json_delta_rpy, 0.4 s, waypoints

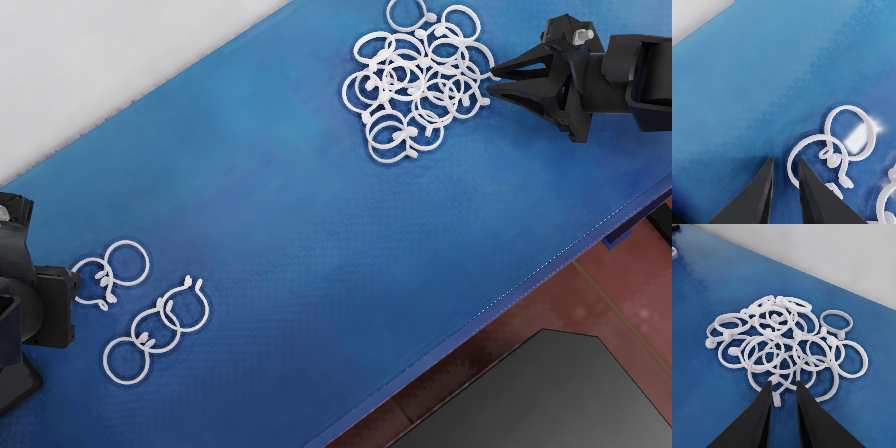R 531 -215 49, 69 54 -48, 62 -78 1, 18. L 630 257 15, 25 -42 -88, -69 -71 14, 19. Base. Camera 328 143 885, 21 -15 -97, -59 -80 0

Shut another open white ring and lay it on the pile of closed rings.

{"right": {"position": {"x": -12.0, "y": 9.6, "z": 17.9}, "rotation": {"roll": -4.9, "pitch": -3.5, "yaw": -2.2}, "grip": 0.40}, "left": {"position": {"x": 0.6, "y": -0.4, "z": 0.0}, "rotation": {"roll": 0.0, "pitch": -0.2, "yaw": 0.0}, "grip": 0.00}}
